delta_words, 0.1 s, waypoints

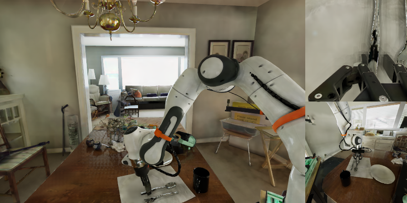R -25 586 662, 22 97 7, 33 0 -95, 33. Camera 605, 0 18 98, 100 0 0

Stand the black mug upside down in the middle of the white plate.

R right 1 up 20 near 1 tipleft 1 open 1
